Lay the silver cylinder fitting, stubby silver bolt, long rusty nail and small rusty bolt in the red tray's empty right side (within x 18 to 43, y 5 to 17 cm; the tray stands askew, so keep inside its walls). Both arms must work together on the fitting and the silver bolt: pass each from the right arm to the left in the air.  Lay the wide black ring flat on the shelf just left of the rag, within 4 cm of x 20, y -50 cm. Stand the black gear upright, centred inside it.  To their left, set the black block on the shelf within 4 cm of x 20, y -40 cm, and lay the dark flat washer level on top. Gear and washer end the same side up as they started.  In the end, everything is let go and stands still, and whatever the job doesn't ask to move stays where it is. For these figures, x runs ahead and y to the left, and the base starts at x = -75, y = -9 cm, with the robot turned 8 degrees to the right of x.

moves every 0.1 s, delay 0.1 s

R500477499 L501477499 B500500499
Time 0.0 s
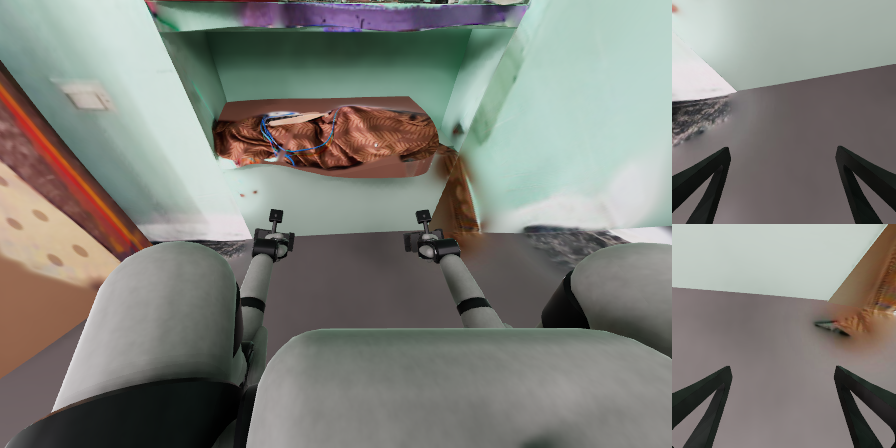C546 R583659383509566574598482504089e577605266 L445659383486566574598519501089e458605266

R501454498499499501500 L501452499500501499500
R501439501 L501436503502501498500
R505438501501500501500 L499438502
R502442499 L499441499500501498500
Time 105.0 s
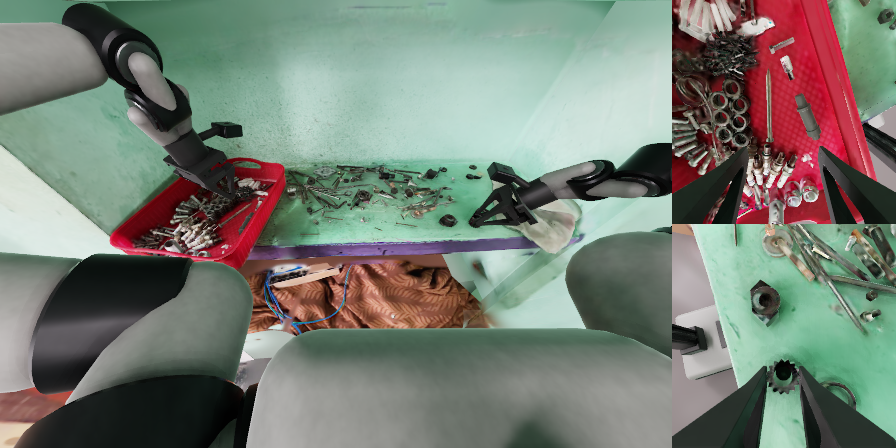C546 R587595348443581516529501596027e616511261 L436575346510598518587500451059e412517264

R501501502501500500492
hold
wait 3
R500487500
R501473500
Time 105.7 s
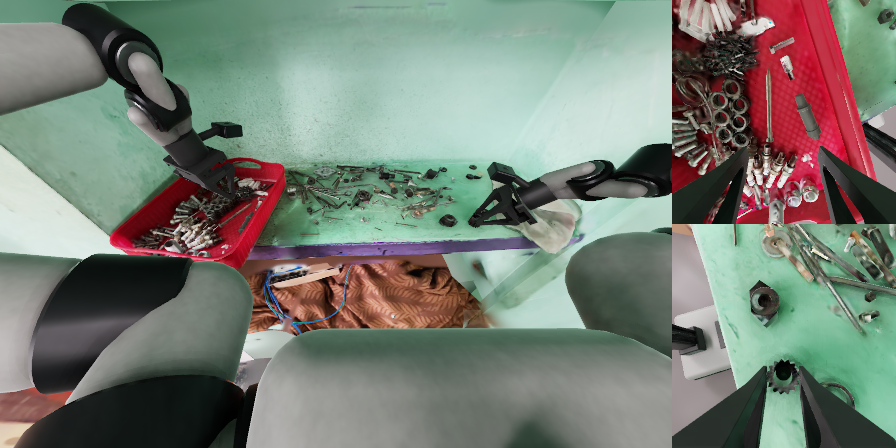C546 R587595348443581517529501596027e616510261 L436575346510598518587500451059e412517264

R504475504500497493490
R508488507499493487490
R510499505497491485490
R511505502495492486490
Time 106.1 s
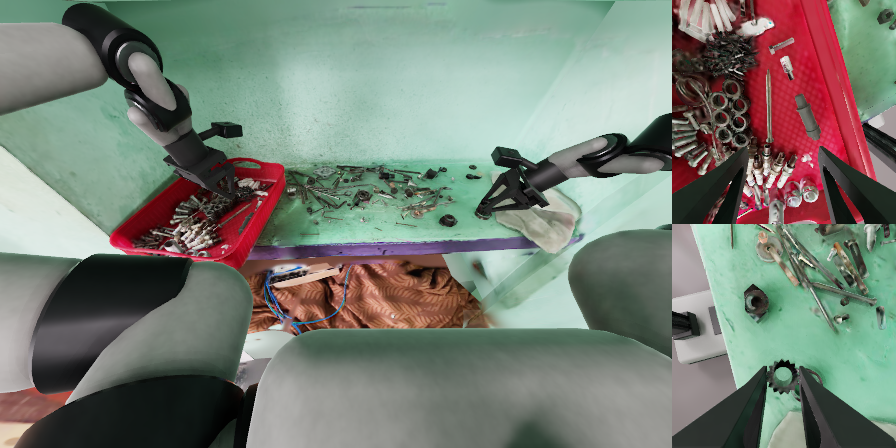C546 R590587351452587515523496597027e615507261 L436575346510598518587500451059e412517264

R512504503496493485490
R513501505497493485490
R514502504497493485490e499505509
R514502504496493484490e498504510
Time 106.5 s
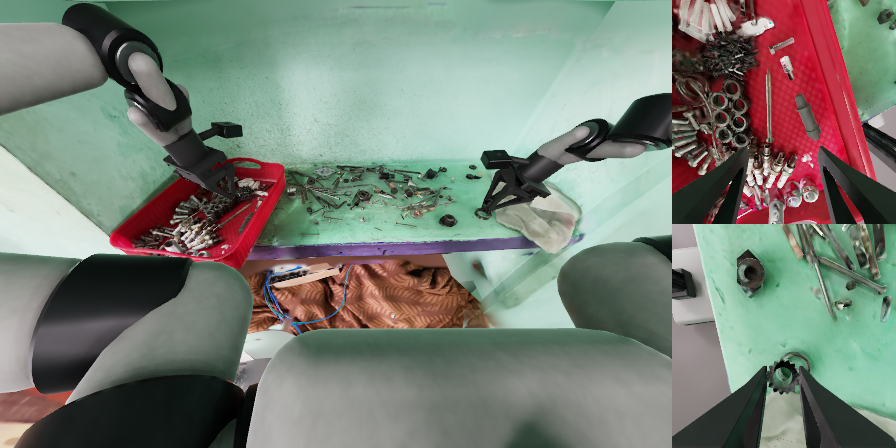C546 R594588353470595508511495599027e614508265 L436575346510598518587500451059e412517264

R513502504496493485490
R513502504496493485490
R515503504496493484490
R512502504497493485490
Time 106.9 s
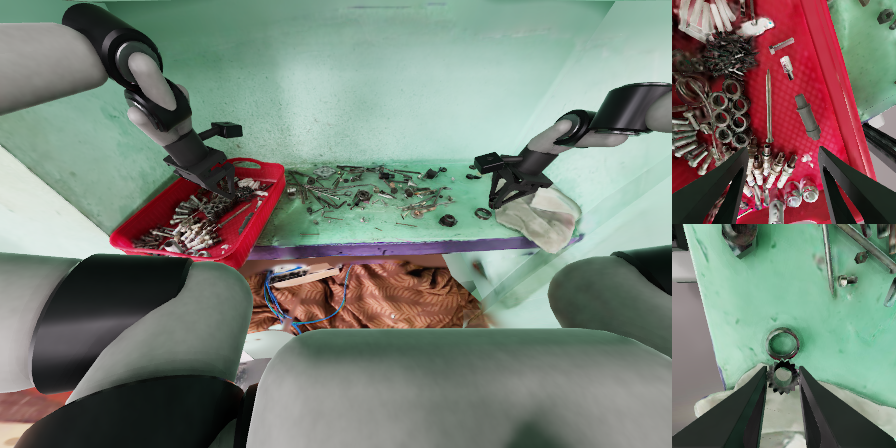C546 R600588356491600503500497600027e612508269 L436575346510598518587500451059e412517264

R508501502498496490490
R501503499498499496490
R496504498
R495505498
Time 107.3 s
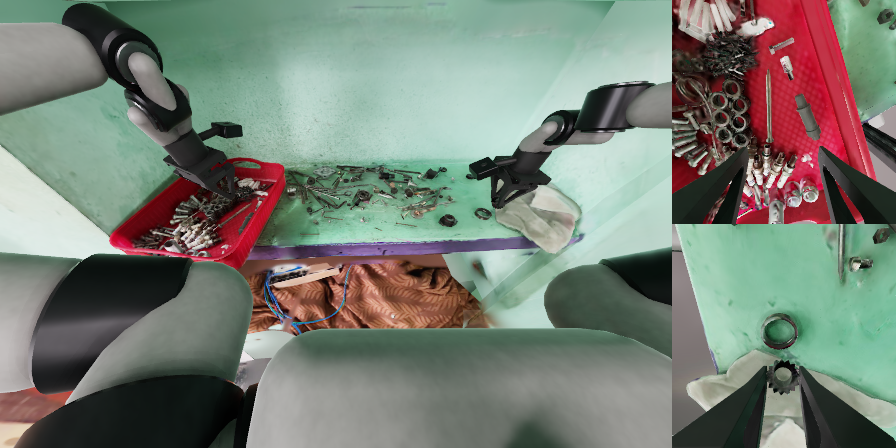C546 R602589357502600501494499600027e610506272 L436575346510598518587500451059e412517264

R494505499
R493505499
R493504498
R495502498
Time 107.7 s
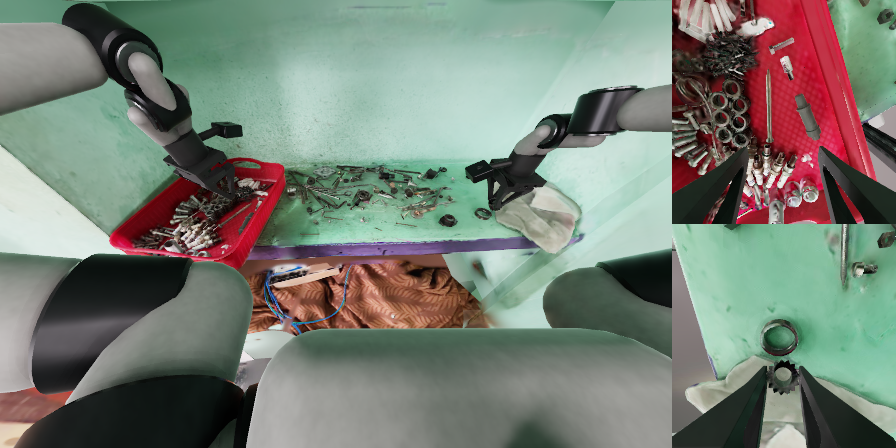C546 R601591357503600500494500600027e610506273 L436575346510598518587500451059e412517264

R496501499
R497500500
R498500499
hold
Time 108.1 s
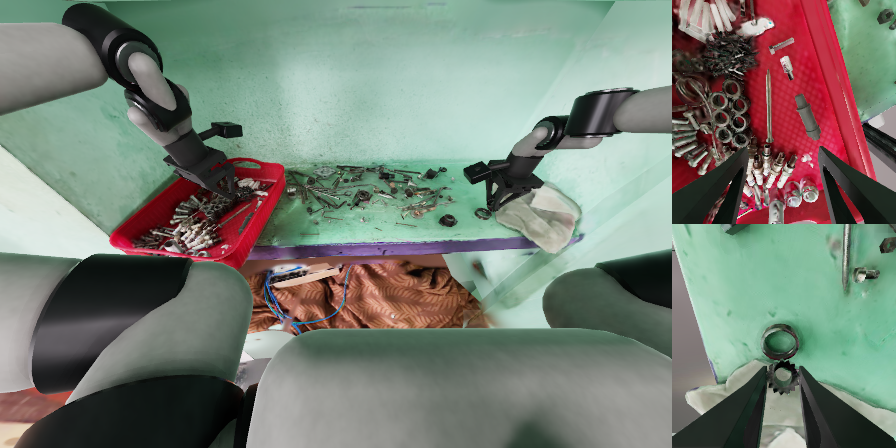C546 R600591357503600500494500600027e610506273 L436575346510598518587500451059e412517264

hold
hold
hold
hold
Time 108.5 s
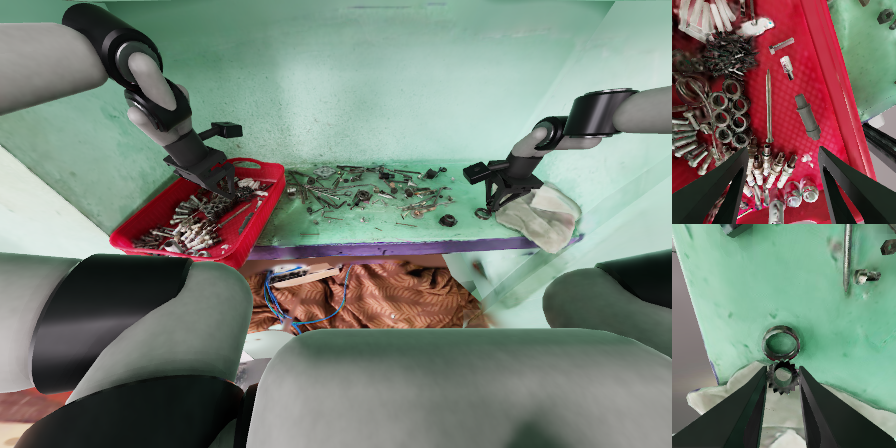C546 R600591357503600500495500600027e610506273 L436575346510598518587500451059e412517264

hold
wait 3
R494503498
R489506496
R488508498
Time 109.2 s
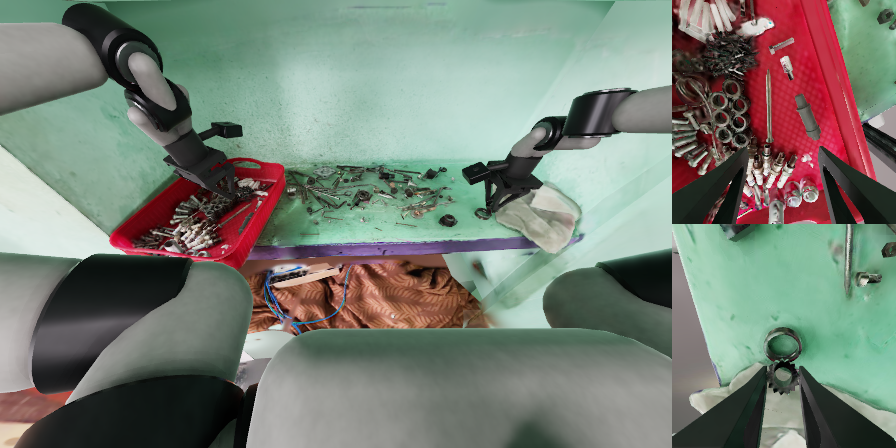C546 R598592356503600499495501600027e609506274 L436575346510598518587500451059e412517264

R492507501
R494506500
R493505499
R492503500500499501490
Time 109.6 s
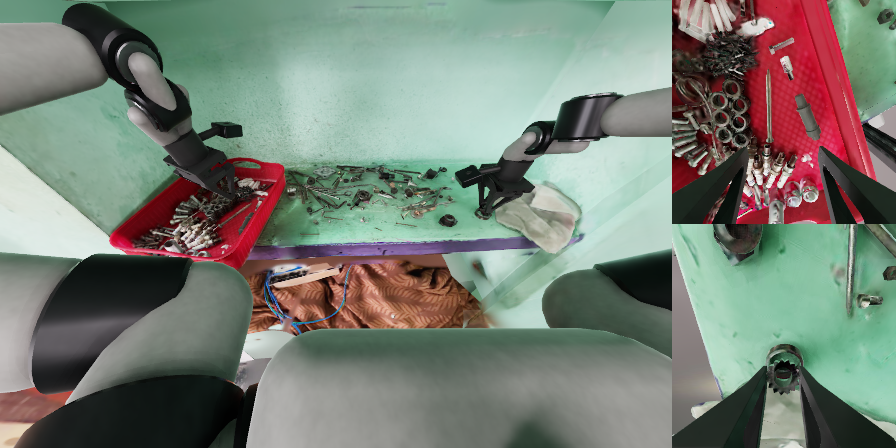C546 R595593356503600500495500600027e609506274 L436575346510598518587500451059e412517264

R493502501501499502490
R494503500500500508490
R494503499499500513490
R494503500499500517490
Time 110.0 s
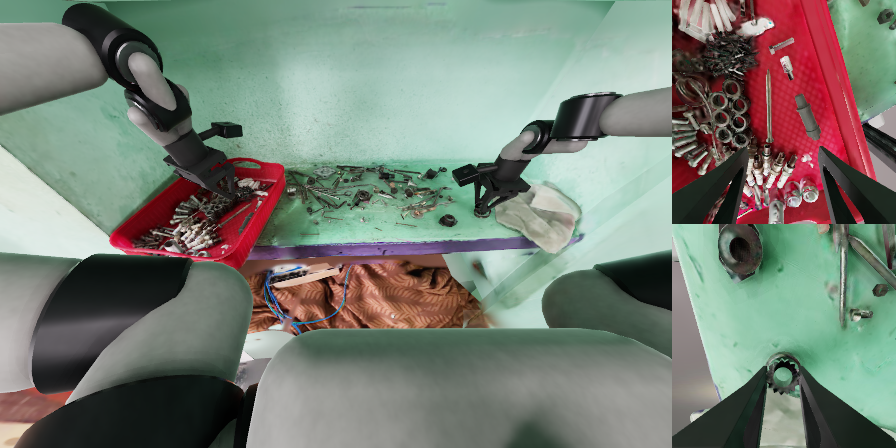C546 R592592356497600501494499600027e610507274 L436575346510598518587500451059e412517264

R498504499499500517490
R496504499499500517490
R496505499499500517490
R496505499499500517490
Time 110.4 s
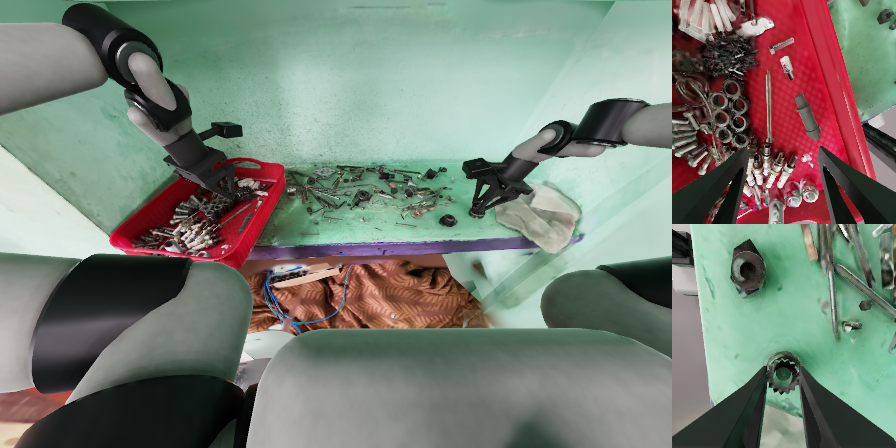C546 R590592356475597500494499600027e615514271 L436575346510598518587500451059e412517264

R497506498498500517490
R496506498498500516490
R497505498499500515490
R497504499499500514490
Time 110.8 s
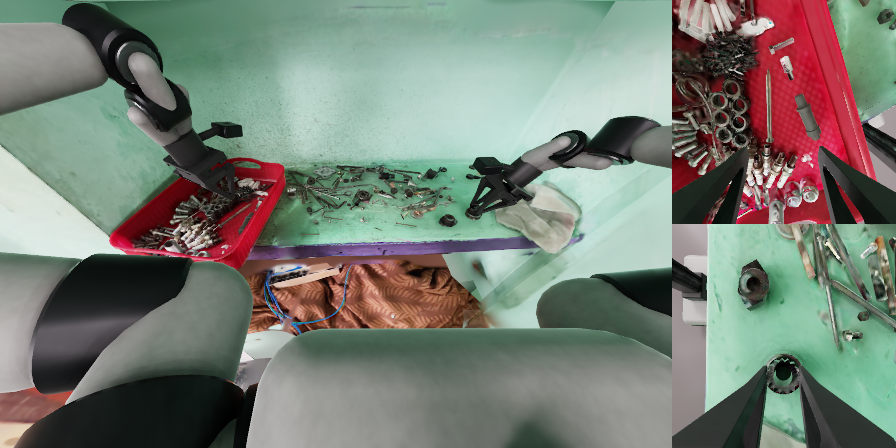C546 R589594356454589497494500600027e618522270 L436575346510598518587500451059e412517264

R499505499499500512490
R500505499500500507490
R501504499
hold
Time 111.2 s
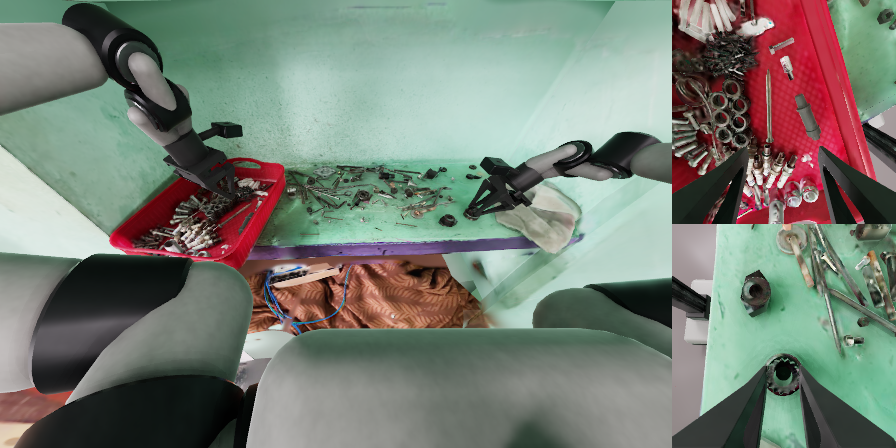C546 R588595355443582497495501600027e619527270 L436575346510598518587500451059e412517264

hold
hold
hold
hold
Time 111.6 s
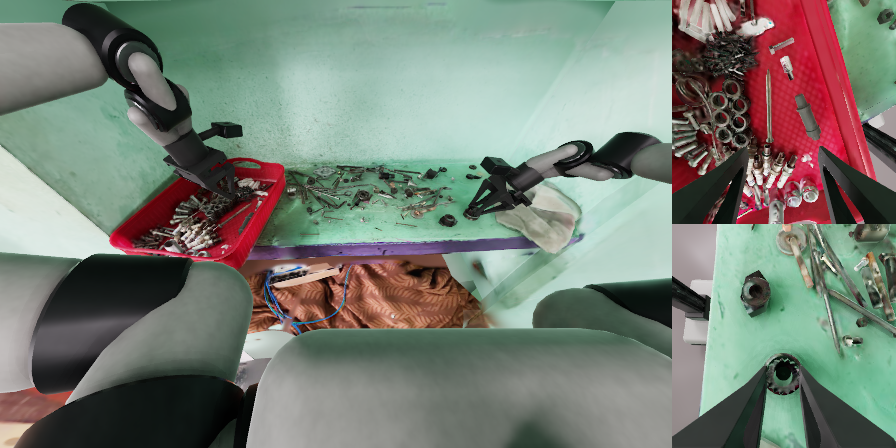C546 R588595356443582497495500600027e619527270 L436575346510598518587500451059e412517264

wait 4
R500502499
R500503499
R500503500
R500503500
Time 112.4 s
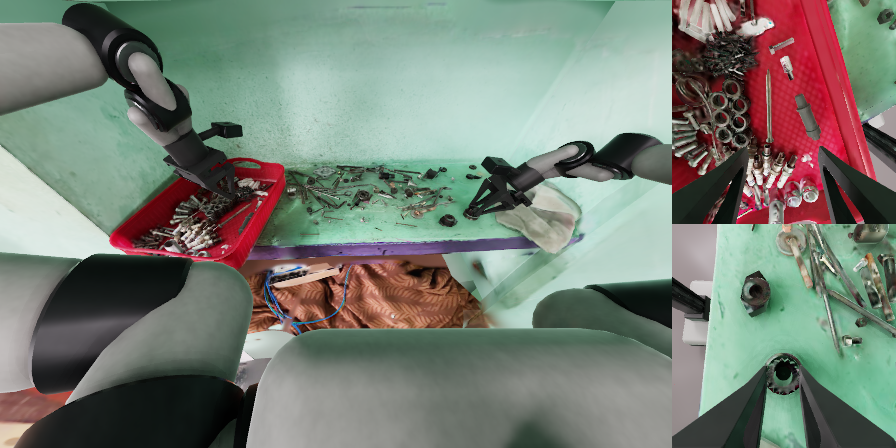C546 R588595356442581497495500600027e619528270 L436575346510598518587500451059e412517264

R500502500500500499514
R500502500500500499512
R500502500500500499510
hold
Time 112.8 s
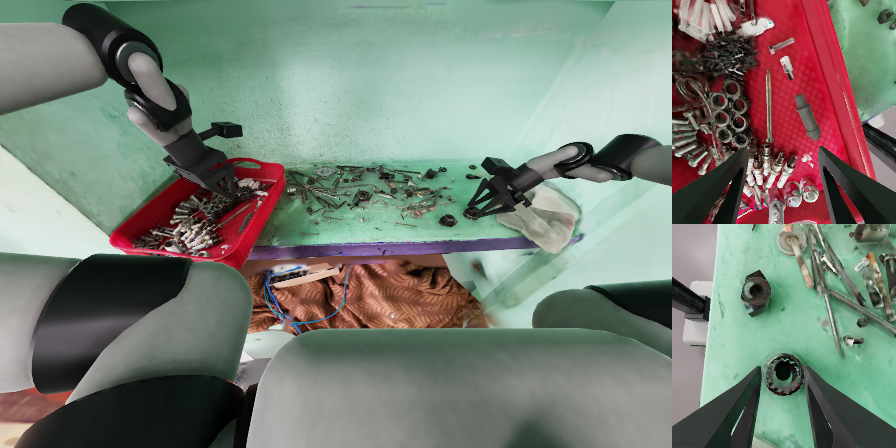C546 R588595355442581497495500600038e619527270 L436575346510598518587500451059e412517264

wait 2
R500483500
R500465500
R503455502501499500505
R506461501501500500505
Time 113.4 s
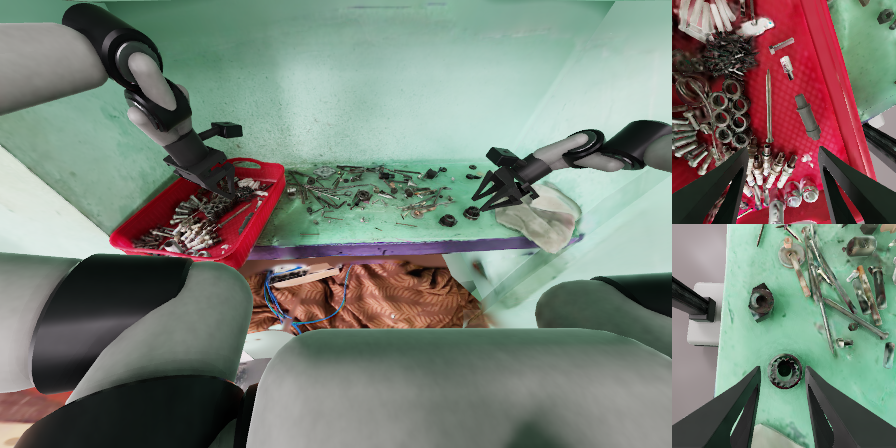C546 R588587355443582497494500600039e619525268 L436575346510598518587500451059e412517264

R510478497500501501520
R511491496500501501518
R510496497500500500510
R509497498e498494500
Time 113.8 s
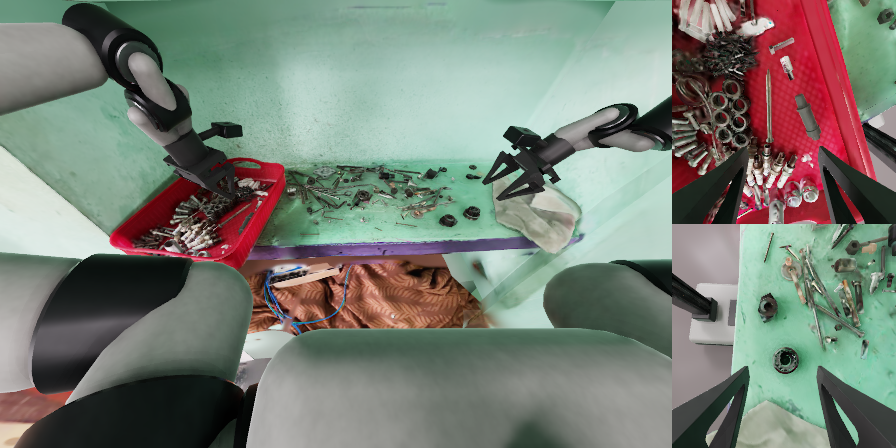C546 R591578355442582497494499600059e620523266 L436575346510598518587500451059e412517264

R508495499e497491501
R507496499
R506494500
R507495499
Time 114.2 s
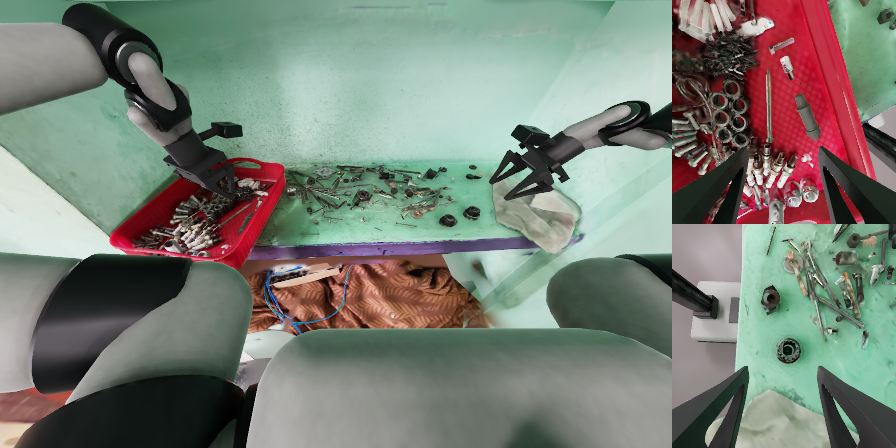C546 R594577354443582497494499600059e619522266 L436575346510598518587500451059e412517264

R505499499
Re498496502
Re498496502
hold
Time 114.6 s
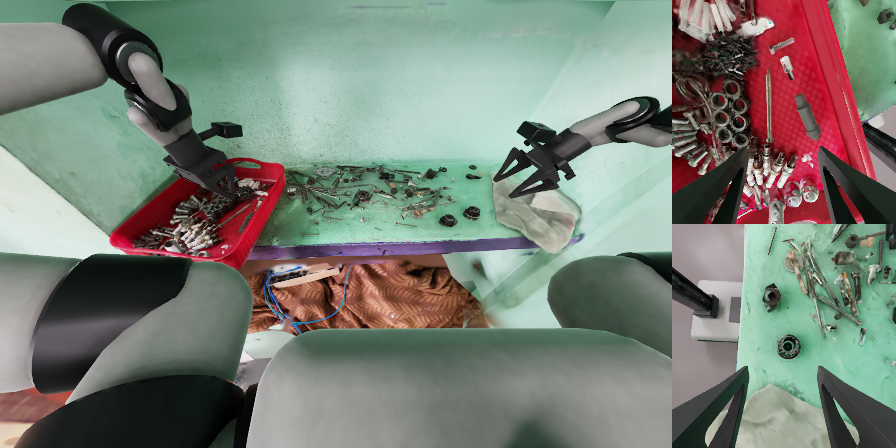C546 R596576354443582497494499600059e619521265 L436575346510598518587500451059e412517264

hold
hold
hold
hold
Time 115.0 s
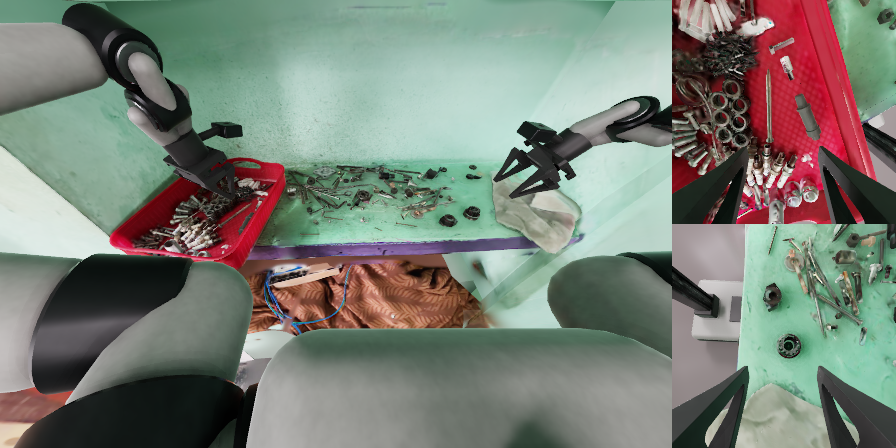C546 R596576354443582497494499600059e619520266 L436575346510598518587500451059e412517264

hold
hold
hold
hold
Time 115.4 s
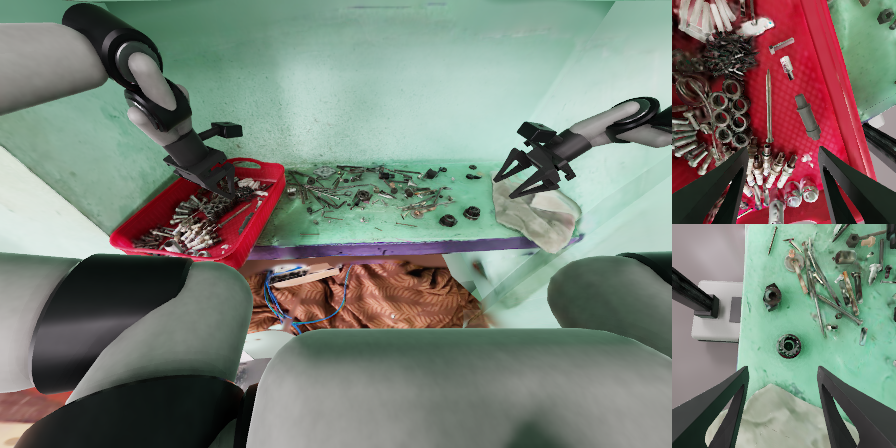C546 R596576354443582497494499600059e619520266 L436575346510598518587500451059e412517264

hold
hold
hold
hold
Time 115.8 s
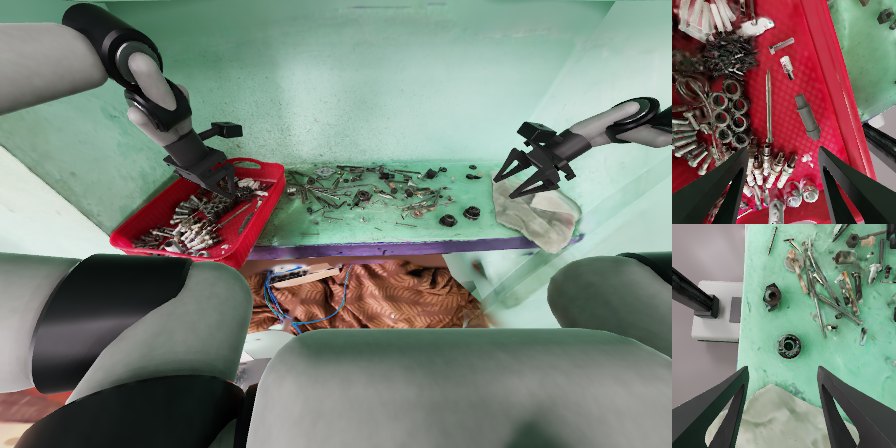C546 R596576354443582497494499600059e619520266 L436575346510598518587500451059e412517264

done
